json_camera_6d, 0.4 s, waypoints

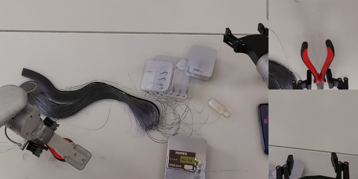R 257 -134 922, -15 -60 79, 99 -15 7, 71. L -216 126 991, 5 32 95, -49 83 -26, 29. Camera 1036, 0 -29 -96
{"right": {"position": [0.257, -0.134, 0.922], "rotation": [-0.077, -0.789, -0.610, 0.986, -0.150, 0.071], "gripper": 0.071}, "left": {"position": [-0.216, 0.126, 0.991], "rotation": [0.869, 0.453, -0.200, -0.492, 0.832, -0.256], "gripper": 0.029}}

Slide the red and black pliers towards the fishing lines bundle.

{"right": {"position": [0.257, -0.134, 0.922], "rotation": [-0.077, -0.789, -0.610, 0.986, -0.150, 0.071], "gripper": 0.071}, "left": {"position": [-0.173, 0.129, 0.987], "rotation": [0.973, 0.192, -0.131, -0.222, 0.935, -0.277], "gripper": 0.000}}
